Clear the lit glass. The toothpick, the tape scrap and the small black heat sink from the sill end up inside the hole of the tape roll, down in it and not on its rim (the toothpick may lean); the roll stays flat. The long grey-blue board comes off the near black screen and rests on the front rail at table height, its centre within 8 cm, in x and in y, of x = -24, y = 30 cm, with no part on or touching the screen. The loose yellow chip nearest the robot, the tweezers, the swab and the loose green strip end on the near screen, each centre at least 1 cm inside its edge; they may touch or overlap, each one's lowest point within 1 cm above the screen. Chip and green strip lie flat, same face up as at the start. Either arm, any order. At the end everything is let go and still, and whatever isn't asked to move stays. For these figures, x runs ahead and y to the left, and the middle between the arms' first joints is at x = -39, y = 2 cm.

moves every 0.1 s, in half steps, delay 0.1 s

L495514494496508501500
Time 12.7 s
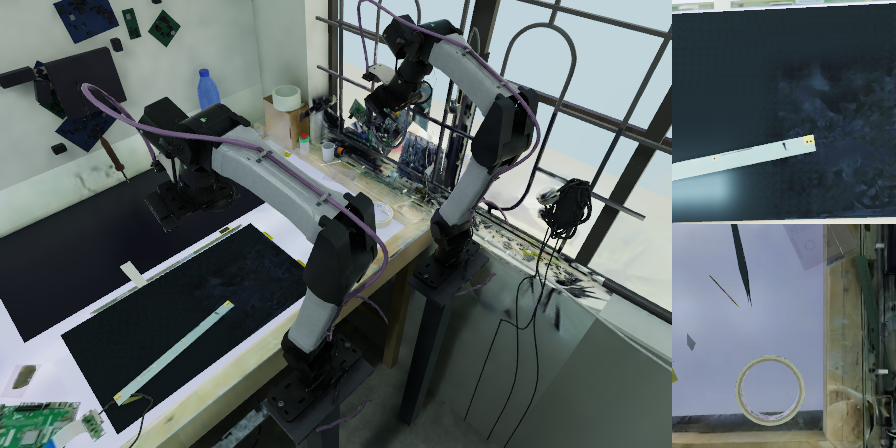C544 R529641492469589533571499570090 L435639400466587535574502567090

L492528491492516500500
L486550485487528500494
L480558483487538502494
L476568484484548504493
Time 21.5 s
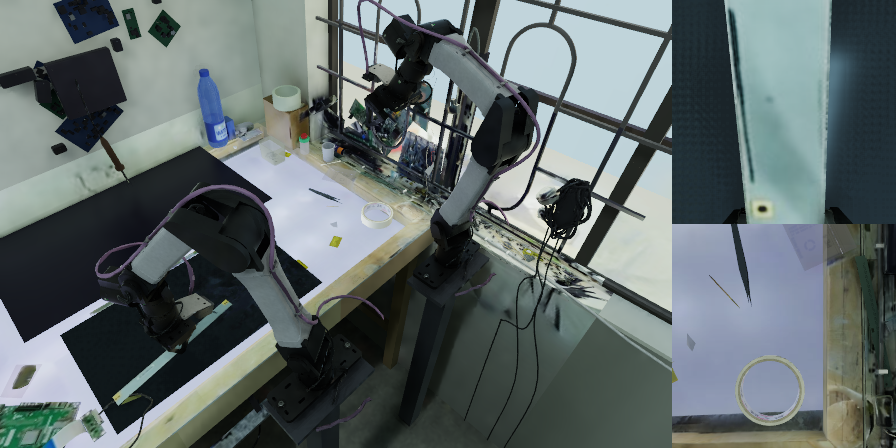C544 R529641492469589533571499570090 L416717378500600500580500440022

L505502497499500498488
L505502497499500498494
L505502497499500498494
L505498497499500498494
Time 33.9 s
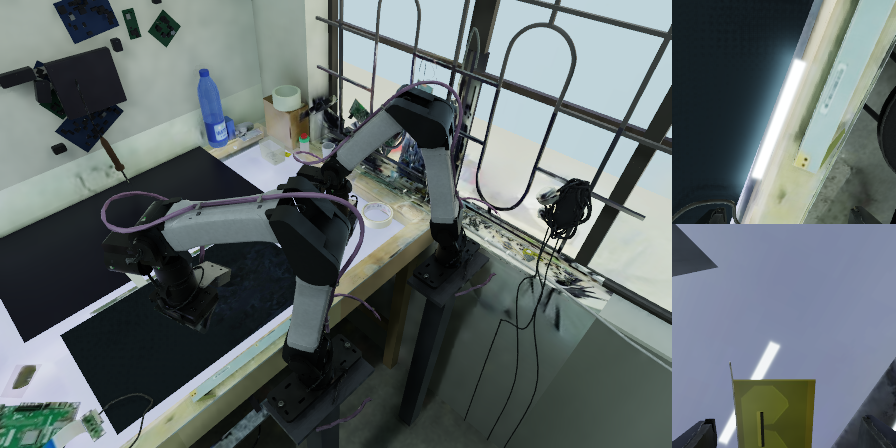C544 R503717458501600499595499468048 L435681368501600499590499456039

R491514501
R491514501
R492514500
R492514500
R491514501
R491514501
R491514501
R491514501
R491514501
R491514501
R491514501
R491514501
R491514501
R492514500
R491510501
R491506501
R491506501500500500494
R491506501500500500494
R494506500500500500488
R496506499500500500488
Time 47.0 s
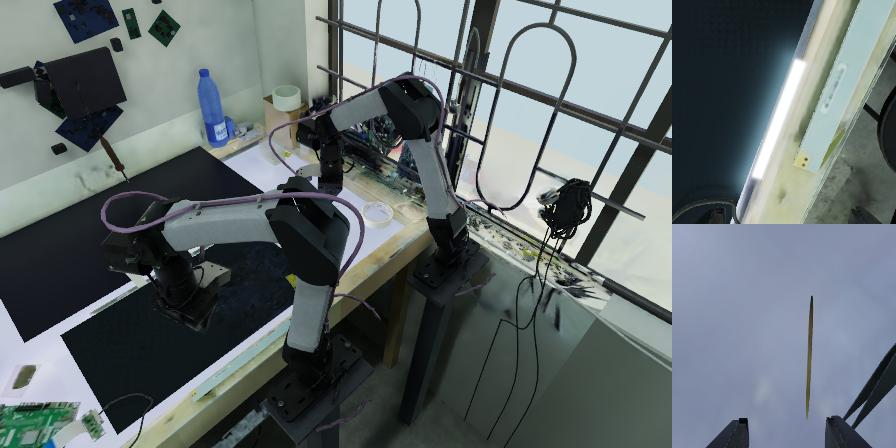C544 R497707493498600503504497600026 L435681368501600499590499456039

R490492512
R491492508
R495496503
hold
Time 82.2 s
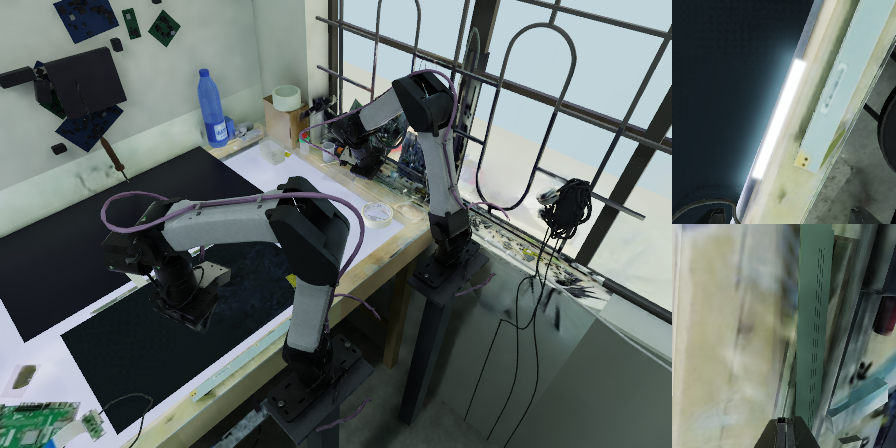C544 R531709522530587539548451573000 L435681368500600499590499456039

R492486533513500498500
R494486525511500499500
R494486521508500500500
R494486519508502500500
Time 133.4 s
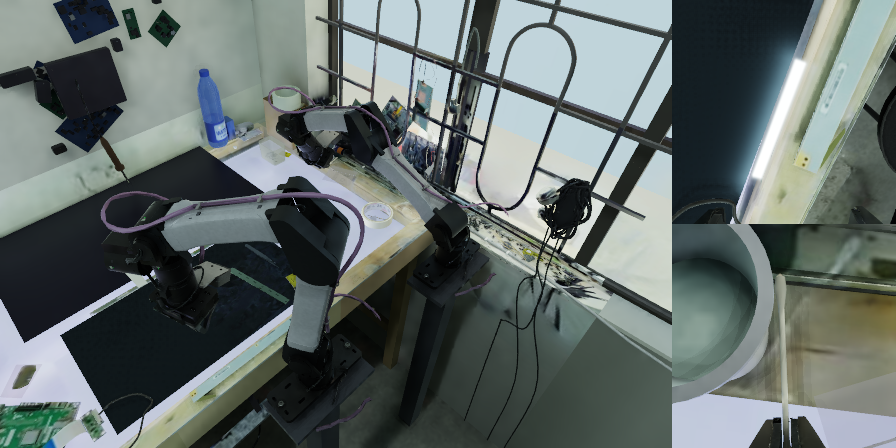C544 R495716545536582545578500438003 L435681368500600499590499456039

R502504499498500499505
R502504499
R502504499
R501504496
R501504496
R502504499
R502504499
R502504499
R502504499
R502504499
R502504499
R501504498
R501504498
R501498496
R503494497
R504486495
R504478495
R504472493
R505466491
R505466491
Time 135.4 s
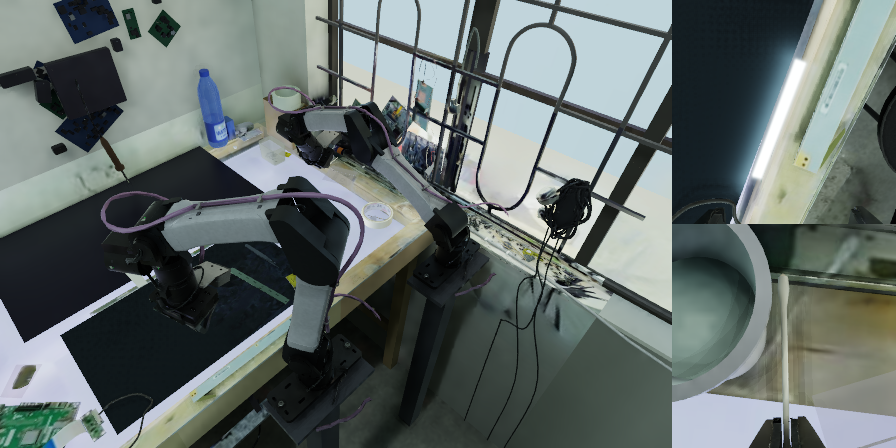C544 R495716545536582545578500438003 L435681368500600499590499456039

R503464490
R502464492
R502464492
R502464494
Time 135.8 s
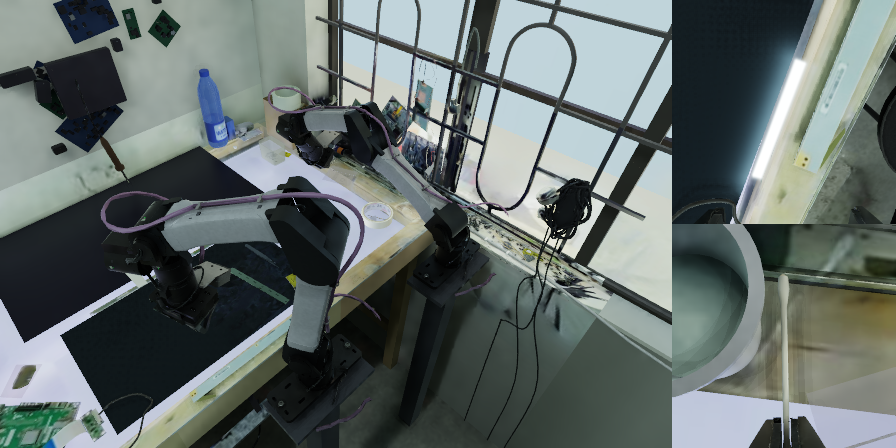C544 R496716545536582544578499438003 L435681368500600499590499456039

R502464494
R502464494
R499466498
R495466503505500504500
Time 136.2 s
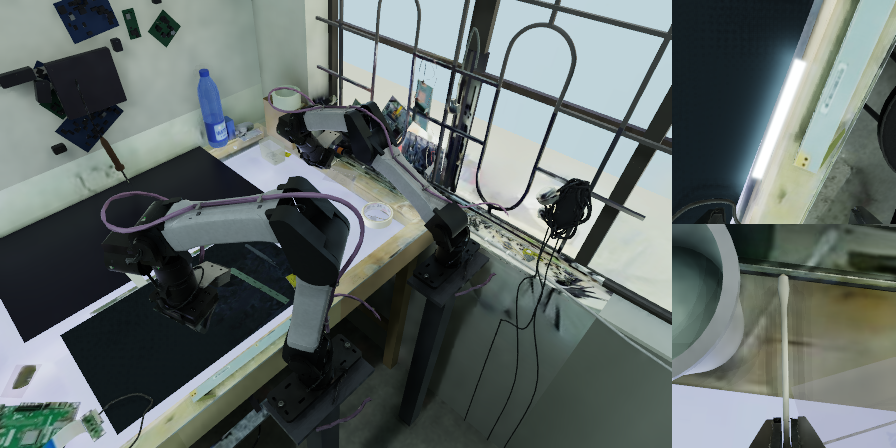C544 R497716543538583541578495438003 L435681368500600499590499456039

R491466510509500505500
R489468515511500505500
R486468519512500508500
R486470519512500508500
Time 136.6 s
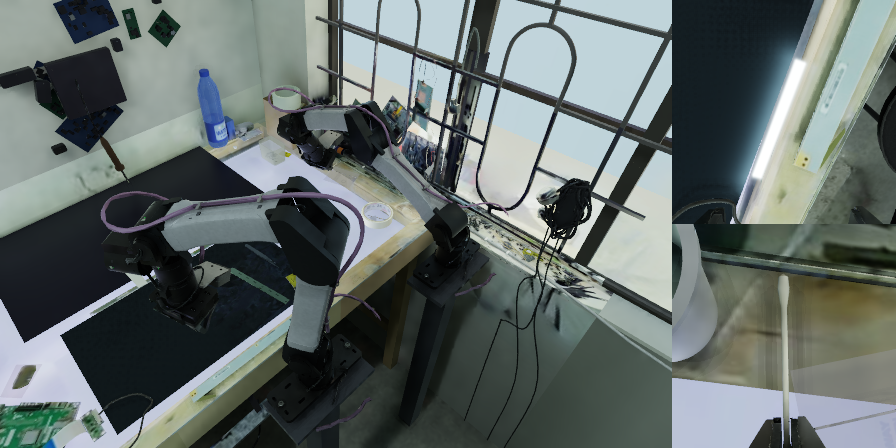C544 R498715541539583539578493438003 L435681368500600499590499456039

R488472519512500508500
R491482516511500505500
R495496511508500502500
R500506506
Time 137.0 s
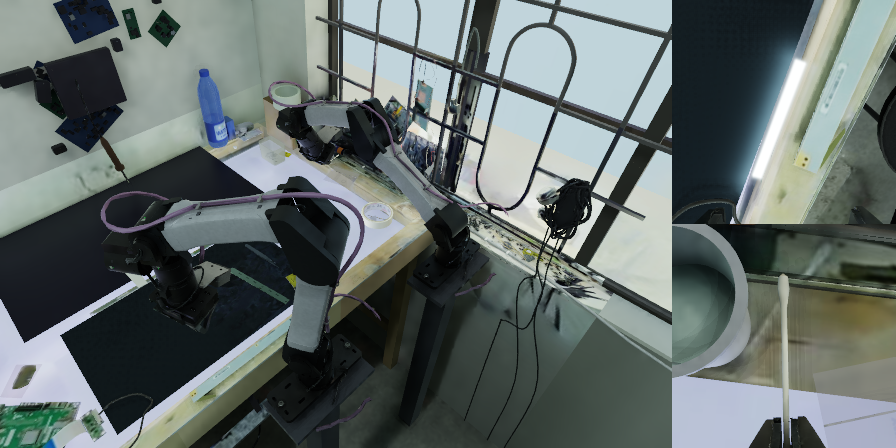C544 R496711543535583543578499438003 L435681368500600499590499456039

R503506503
R503504503
R504504501
R502504501
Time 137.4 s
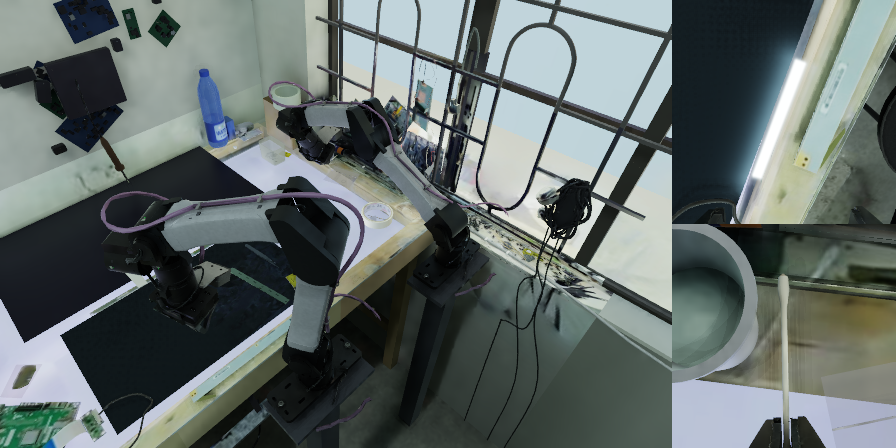C544 R496711544535583544578500438003 L435681368500600499590499456039

R502504499
R502504499
R501506498
R501504498
R501504498
hold
R501504498
R501504498
R497496491
R491486483
R483472461
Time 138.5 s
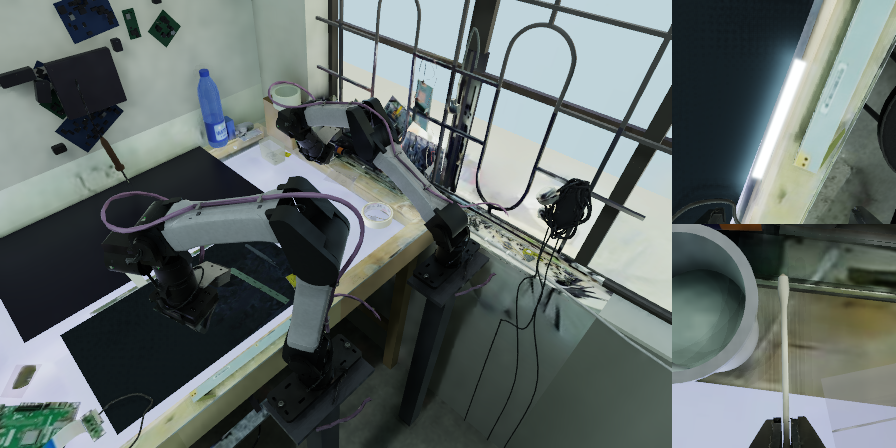C544 R496711543535582545579500438003 L435681368500600499590499456039

R478458443
R472450427500498500500
R472442420502498501500
R477444432503498503500
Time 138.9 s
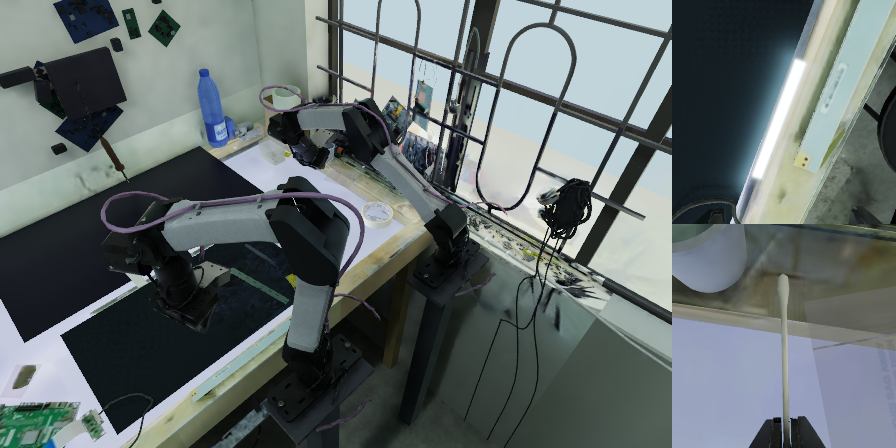C544 R491709534536582544580497440003 L435681368500600499590499456039

R476454434503492503500
R479466433501488502500
R477472439501486502500
R464476439505478506500
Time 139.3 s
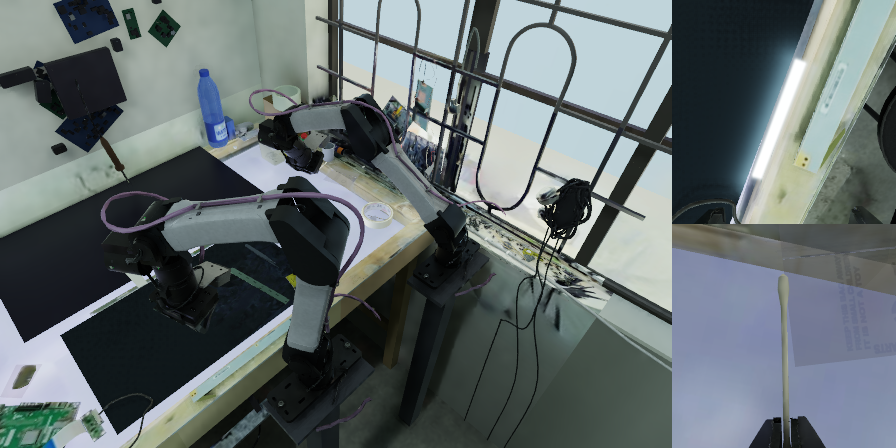C544 R487705522534582546584495446003 L435681368500600499590499456039

R456478438504470507500
R462480447504472507500
R453480448503468509500
R450482445503464509500
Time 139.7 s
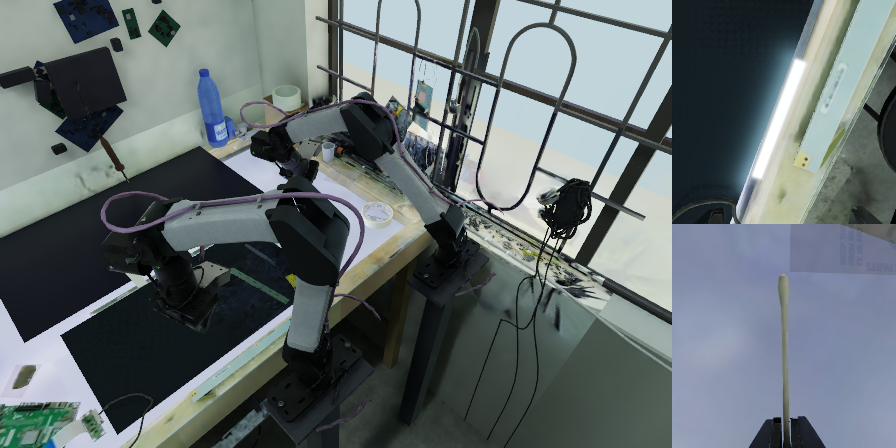C544 R482705510527582550591495458003 L435681368500600499590499456039

R456484451502468507500
R450482445502464507500
R447482442501464509500
R456484447502466507500
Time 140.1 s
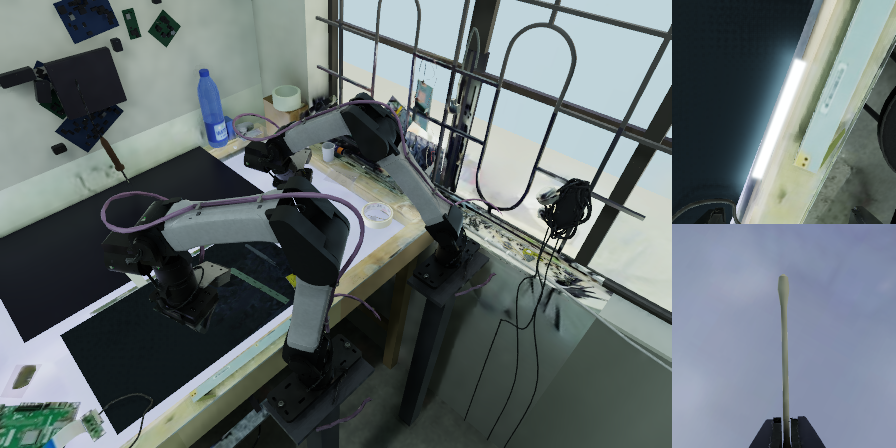C544 R476705500518582554597496475003 L435681368500600499590499456039

R453484442500464508500
R448484438500462508500
R454486444500466508500
R450486439498464508500
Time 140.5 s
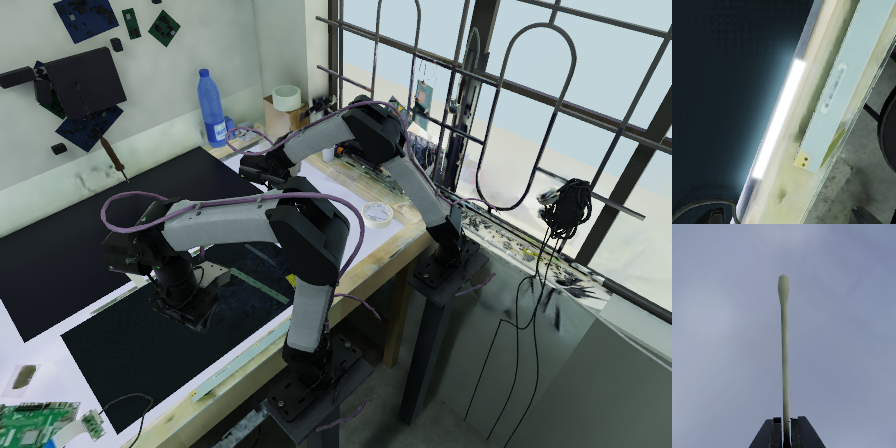C544 R470705489507582557600496494003 L435681368500600499590499456039

R448488432498462508500
R452488439496466507500
R450488432496464507500
R448488430493462508500
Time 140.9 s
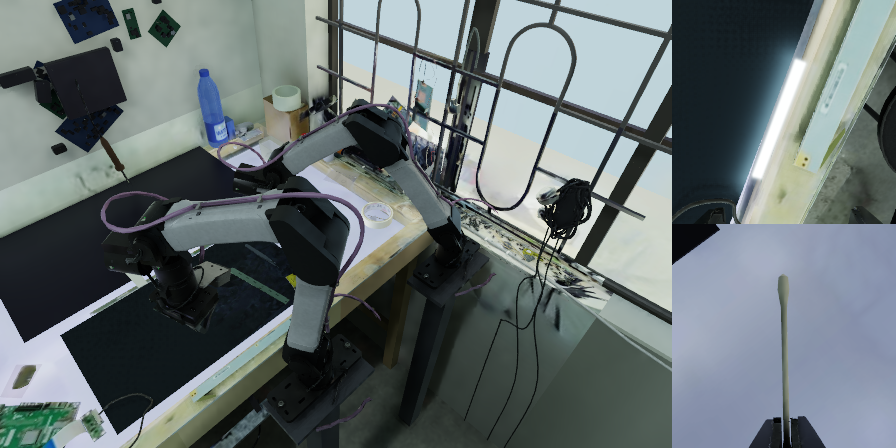C544 R464705479497581558599495512003 L435681368500600499590499456039

R455488436494466506500
R450488430494464506500
R447488427493460508500
R452488433493464508500
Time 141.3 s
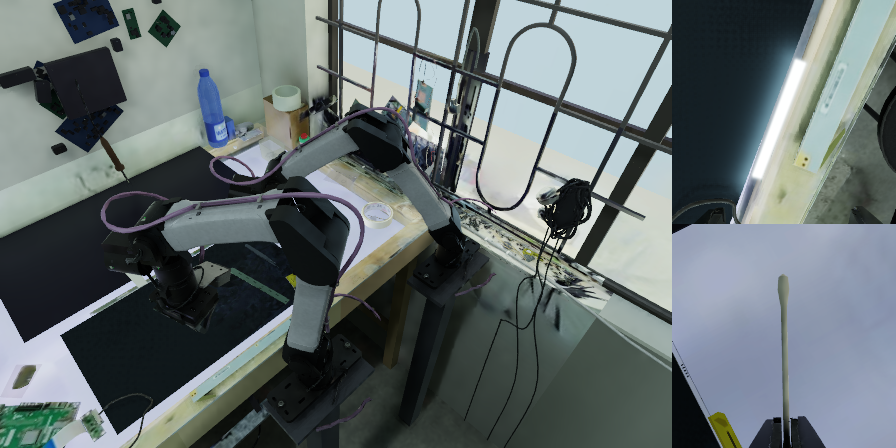C544 R459705469488581557596495529003 L435681368500600499590499456039

R449488426494462506500
R446488423494460506500
R450488430494464506500
R447498427491468508500
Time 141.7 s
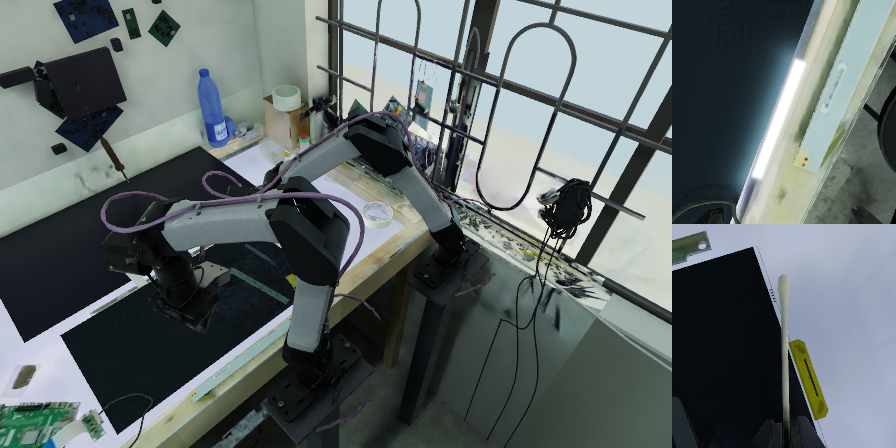C544 R453706458478582553589494546003 L435681368500600499590499456039

R448506432491472508500
R448510436492474506500
R451520443494480506500
R458532454493486504500
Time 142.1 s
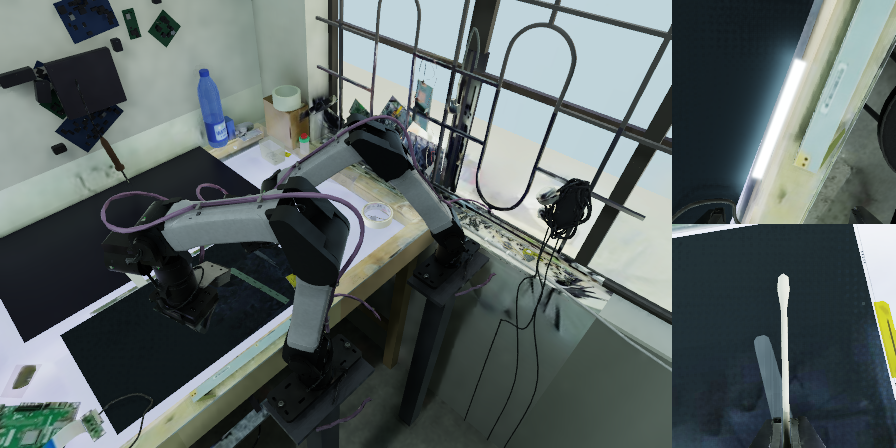C544 R448705448469581549582496557003 L435681368500600499590499456039

R467536465493490502500
R471532472493492502500
R472524475493494504500
R473516477493494504500
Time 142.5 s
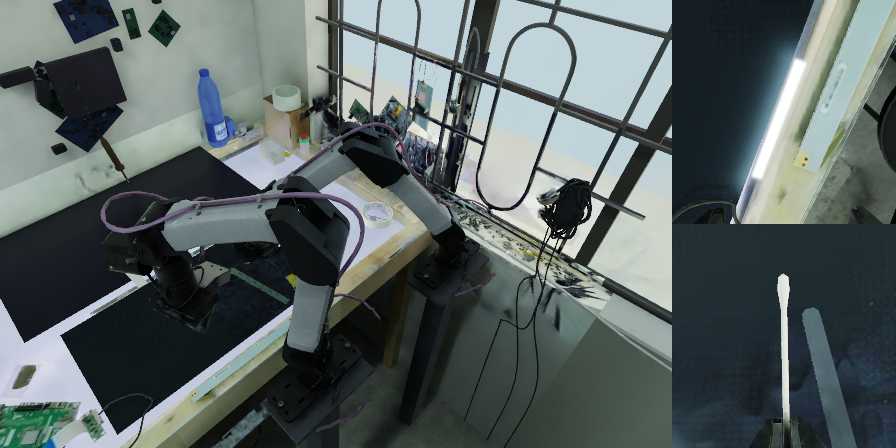C544 R446710444468582548579495561003 L435681368500600499590499456039

R473518479493496504500
R476522482493496504500
R478528483493496504500
R480528483493496502500
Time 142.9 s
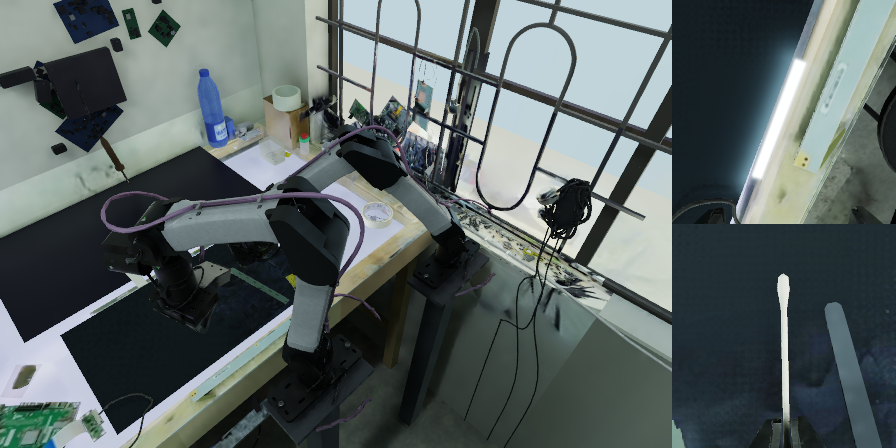C544 R445711442467582548579496561003 L435681368500600499590499456039

R482524484493498502500
R483522486493498502500
R483516488493498504518
R482512490493498504518
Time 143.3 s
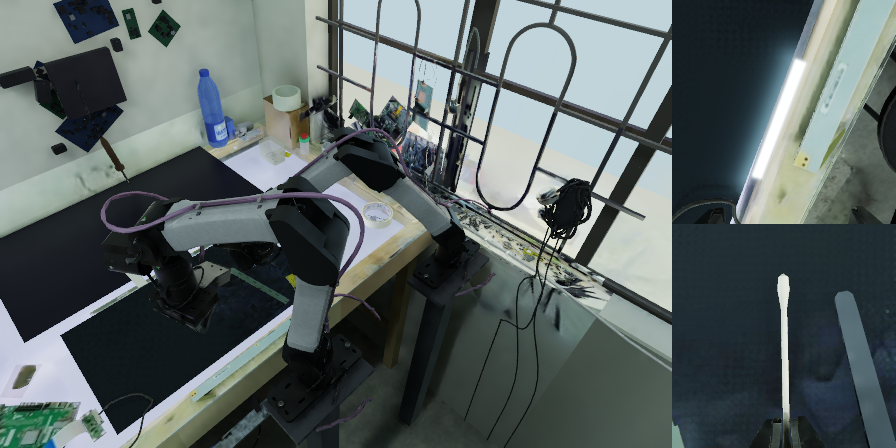C544 R445713442467582548578495562006 L435681368500600499590499456039

R482510490493498504511
R484512491493498504500
R484512491493498504500
R484512491493498502500
